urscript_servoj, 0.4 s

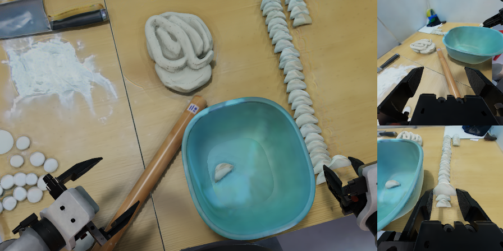R joints 33 -97 57 -25 57 -61 -29, 140 -262 83, 83 5 -56, 5 -100 -3, 42. L joints -36 105 -76 -36 -51 -24 -9, 199 96 141, 45 -78 -44, -89 -45 -11, 82. Camera 114 5 723, 24 -6 -97, -26 -97 0
servoj([0.5808, -1.6989, 1.0006, -0.4411, 0.9934, -1.0593, -0.5088]) # right
rq_move(125) # right
servoj([-0.6262, 1.8321, -1.3277, -0.6348, -0.8872, -0.4189, -0.1535]) # left
rq_move(0) # left

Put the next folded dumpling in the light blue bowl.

servoj([0.5229, -1.9508, 0.9146, -0.6987, 1.0155, -1.0054, -0.5740]) # right
rq_move(130) # right
